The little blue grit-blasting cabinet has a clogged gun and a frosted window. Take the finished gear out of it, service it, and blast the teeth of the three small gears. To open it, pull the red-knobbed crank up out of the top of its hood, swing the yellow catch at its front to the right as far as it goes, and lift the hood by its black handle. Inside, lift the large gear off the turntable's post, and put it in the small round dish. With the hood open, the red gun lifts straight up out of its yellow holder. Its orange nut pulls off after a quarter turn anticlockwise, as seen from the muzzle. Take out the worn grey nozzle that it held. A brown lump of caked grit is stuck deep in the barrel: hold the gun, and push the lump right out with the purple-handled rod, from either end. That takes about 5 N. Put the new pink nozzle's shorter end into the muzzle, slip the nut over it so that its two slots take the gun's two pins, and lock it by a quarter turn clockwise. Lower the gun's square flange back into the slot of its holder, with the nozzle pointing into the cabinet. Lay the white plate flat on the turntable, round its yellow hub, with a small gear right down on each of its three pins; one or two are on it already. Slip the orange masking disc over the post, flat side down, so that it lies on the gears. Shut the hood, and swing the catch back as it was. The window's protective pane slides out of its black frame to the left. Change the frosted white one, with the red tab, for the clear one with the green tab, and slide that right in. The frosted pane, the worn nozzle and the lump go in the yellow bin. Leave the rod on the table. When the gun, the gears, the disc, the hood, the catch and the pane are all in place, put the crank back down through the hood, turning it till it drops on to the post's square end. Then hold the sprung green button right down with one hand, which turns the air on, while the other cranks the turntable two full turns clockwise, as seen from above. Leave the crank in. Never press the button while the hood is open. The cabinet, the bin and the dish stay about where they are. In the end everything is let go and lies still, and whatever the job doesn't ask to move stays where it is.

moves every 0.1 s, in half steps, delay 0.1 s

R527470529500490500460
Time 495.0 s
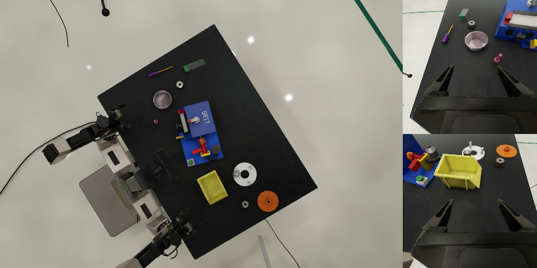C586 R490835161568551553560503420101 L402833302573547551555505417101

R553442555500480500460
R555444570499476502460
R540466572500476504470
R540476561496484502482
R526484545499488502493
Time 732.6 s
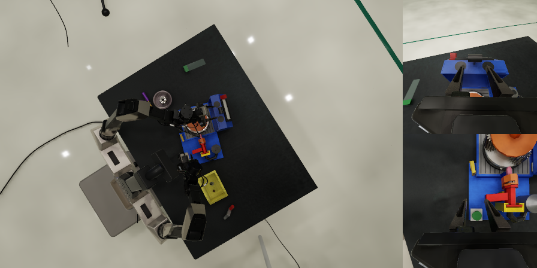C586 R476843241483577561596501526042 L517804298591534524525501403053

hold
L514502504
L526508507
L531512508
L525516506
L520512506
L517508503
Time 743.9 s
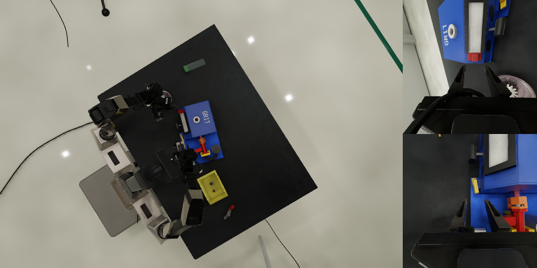C586 R471848257483576562597501526042 L462834306569569476427566481047

R487550518
R488534519
R489518517
R490506515501506498500
R487502513501510498500
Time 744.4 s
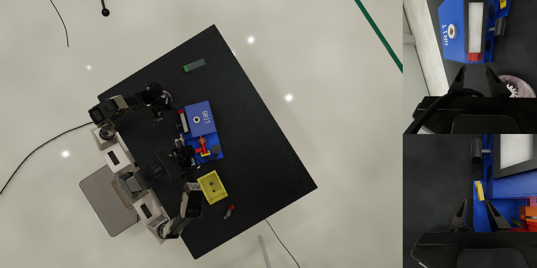C586 R468855261482577561596501526042 L461834306569569476427566481047

R485500509500516500500
R485504505500522500500
R485504502500524500500
R483504501499522502500
R479506503499528502500
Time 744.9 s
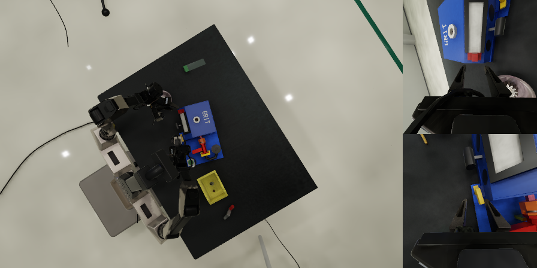C586 R467854263496577564600500506042 L461834306569569476427566481047

R478506505500534500500
R475506506500534500500
R472506506502534501500
R476506508500534500500
R478506512499536502500
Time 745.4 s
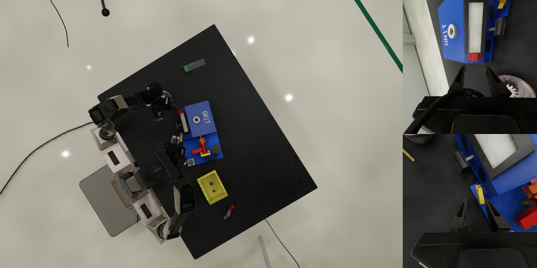C586 R464855264518576562596500473043 L461834306569569476427566481047

R480504516499536502500
R480504516500534500500
R482506517500532500500
R484506518500532500500
R486506519500532500500
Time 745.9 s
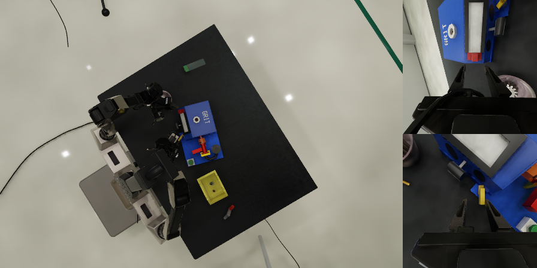C586 R462854266537576553582500442043 L461834306569569476427566481047

R486506519499530502500
R487506513499516502500
R490506512500510500500
R494504510500514500500
R493502512500518500500
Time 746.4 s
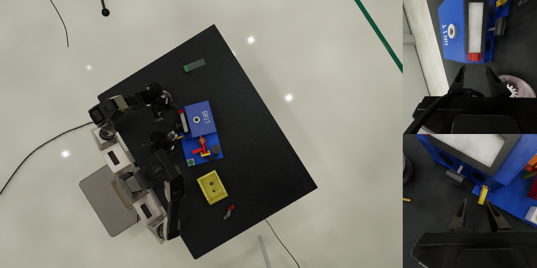C586 R461855269547576544568500427043 L461834306569569476427566481047

R493502512500518500500
R494504510500510500500
R493504507
R494502506
R494502506
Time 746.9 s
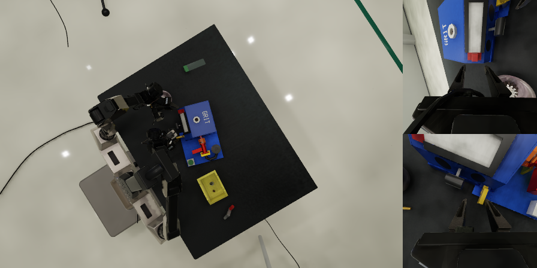C586 R461855270552576538560498420043 L461834306569569476427566481047

R494502506
R494502506
R494502506
R495502504
R495502504
R495502504
R495502504
R495502504
R495502504
R493502500502490504500 L508508498500500500483
R492502497502482504500 L515516495500500500483
R492502495503478507500 L532534487500502500490
